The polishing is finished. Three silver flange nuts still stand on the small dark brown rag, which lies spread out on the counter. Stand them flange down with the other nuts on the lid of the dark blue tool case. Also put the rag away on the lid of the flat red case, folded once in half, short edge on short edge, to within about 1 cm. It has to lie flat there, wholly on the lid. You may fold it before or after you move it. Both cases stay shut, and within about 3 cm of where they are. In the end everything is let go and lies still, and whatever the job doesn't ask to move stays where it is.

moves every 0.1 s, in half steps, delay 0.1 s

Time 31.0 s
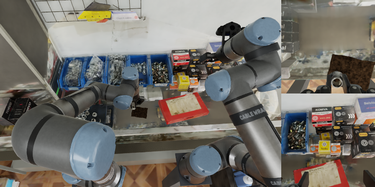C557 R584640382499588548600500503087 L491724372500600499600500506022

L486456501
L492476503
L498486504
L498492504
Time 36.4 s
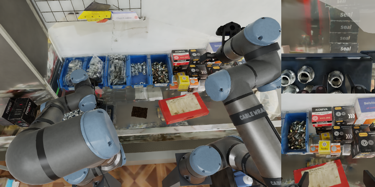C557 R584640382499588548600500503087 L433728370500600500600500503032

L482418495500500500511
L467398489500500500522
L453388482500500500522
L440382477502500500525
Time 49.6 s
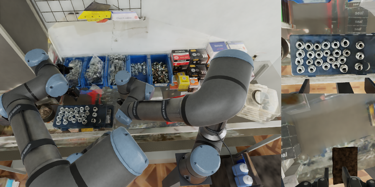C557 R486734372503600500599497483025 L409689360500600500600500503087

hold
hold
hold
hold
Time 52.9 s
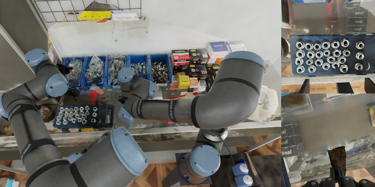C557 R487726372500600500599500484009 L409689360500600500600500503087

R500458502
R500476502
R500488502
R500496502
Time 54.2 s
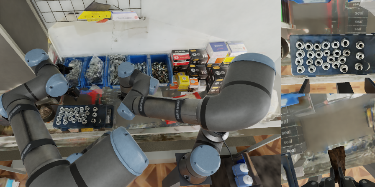C557 R487719373500600500599500484009 L409689360500600500600500503087

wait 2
R506496502
R525494512500496500491
R552488526500492500491
R587482543500488500491
R624478555500484500491
R658474562500478500491
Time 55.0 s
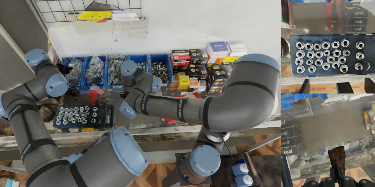C557 R492719375500600500599500487009 L409689360500600500600500503087

R688472564500474500491
R712470560500472500491
R731470549500470500491
R742470534500468500491
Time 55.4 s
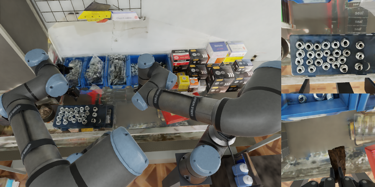C557 R513715383500600500600500497009 L409689360500600500600500503087

R745472518500468500491
R741476502500468500491
R730478487500468500491
R713482474500470500491
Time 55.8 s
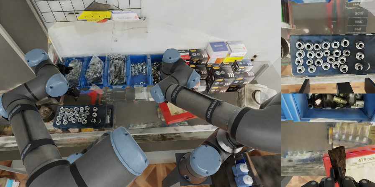C557 R541712386500600500599500510009 L409689360500600500600500503087

R689486466500472500491
R663488462500476500491
R631492464500480500491
R594494471500486500491
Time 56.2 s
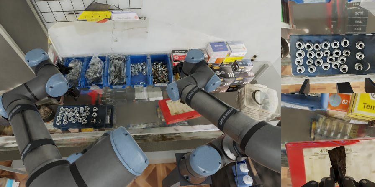C557 R567710382500600500597500523009 L409689360500600500600500503087

R562496479500492500491
R535496487
R519498493
R510498497
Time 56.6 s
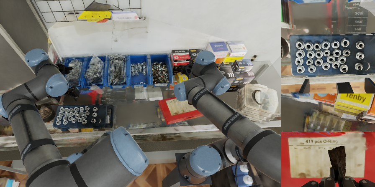C557 R574710380500600500597500526009 L409689360500600500600500503087

R506498498
R504498500
hold
hold
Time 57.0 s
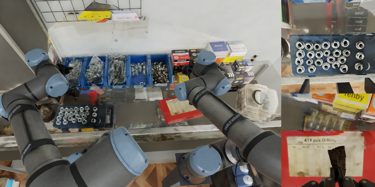C557 R574710379500600500596500526009 L409689360500600500600500503087

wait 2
R498510496
R497520492
R497530488
R495536486
R493540485
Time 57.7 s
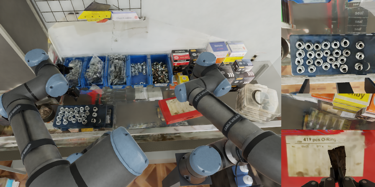C557 R575711379500600500596500526009 L409689360500600500600500503087

R491540485
R487542485
R485542485
R479540486
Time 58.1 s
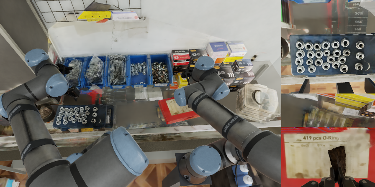C557 R574716377500600500596500526009 L409689360500600500600500503087

R477538488
R473536488
R471536490
R469536490
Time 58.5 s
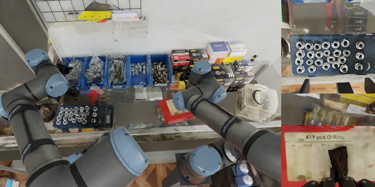C557 R571720375500600500596500526009 L409689360500600500600500503087

R469534492
R469532492
R469530492
R473526492
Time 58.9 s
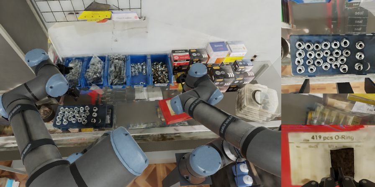C557 R568724374500600500596500526009 L409689360500600500600500503087

R477522492
R482514495500500500517
R488510495500500500517
R492506497500500500517
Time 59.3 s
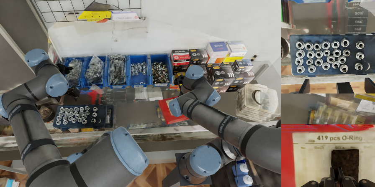C557 R565727374500600500596500526009 L409689360500600500600500503087

R496504498500500500517
R498504500500500500514
hold
hold
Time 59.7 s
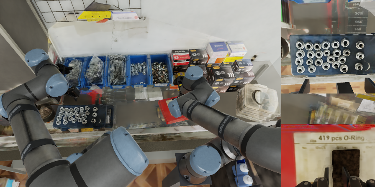C557 R564727374500600500596500526025 L409689360500600500600500503087

hold
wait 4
R500484500
R500470500
R501440492500500500520
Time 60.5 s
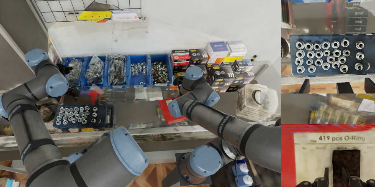C557 R564727373500600500596500526025 L409689360500600500600500503087

R499414488500500500520
R500394476500500500540
R501382466500500500540
R503376454500500500540
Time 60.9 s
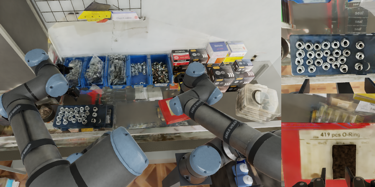C557 R564719372500600500596500526040 L409689360500600500600500503087

R504374444500500500540
R503402454500500502532
R502432468502500502521
R502460480502500502517
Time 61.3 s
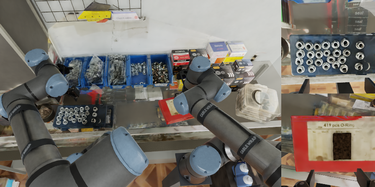C557 R565705366501600500596500526076 L409689360500600500600500503087

R501478490500500500506
R500488496
R500494498
hold
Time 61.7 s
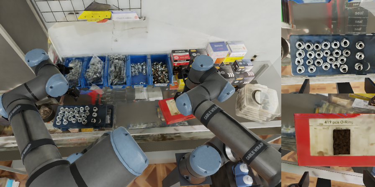C557 R565701365500600500596500526087 L409689360500600500600500503087

hold
hold
hold
hold
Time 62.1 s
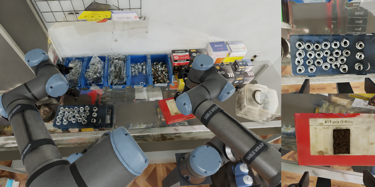C557 R565701365500600500596500526087 L409689360500600500600500503087

hold
hold
hold
hold
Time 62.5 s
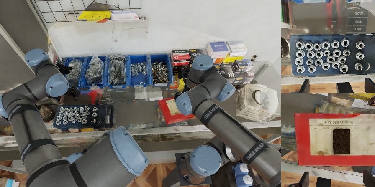C557 R565701365500600500596500526087 L409689360500600500600500503087

hold
hold
hold
hold
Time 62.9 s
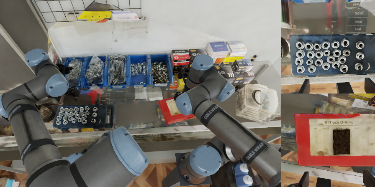C557 R565701365500600500596500526087 L409689360500600500600500503087

hold
hold
hold
hold
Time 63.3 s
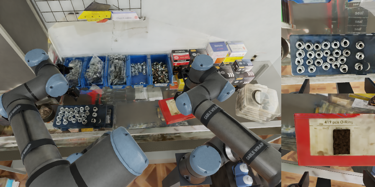C557 R565701365500600500596500526087 L409689360500600500600500503087

done
